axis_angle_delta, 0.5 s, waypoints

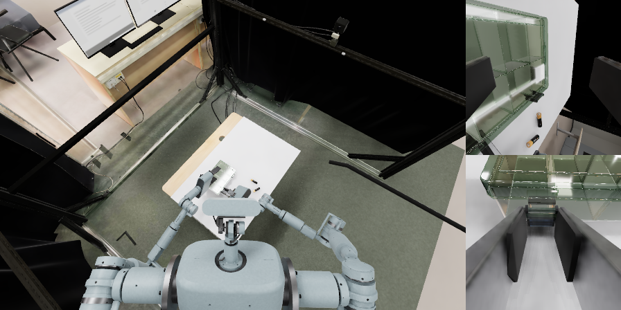R 472 60 20, 47 66 -59, 82 -58 0, 25. L 561 111 100, 72 -49 -49, 38 -31 87, 87. Camera 61 -11 1350, 45 1 -89, 2 -100 -1

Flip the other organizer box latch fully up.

right position: 0.0 0.0 1.0; rotation: -0.82 0.57 0.01 20.7; gripper: 1.9
left position: -0.2 -0.2 -0.2; rotation: -0.04 0.97 -0.25 0.8; gripper: 8.8
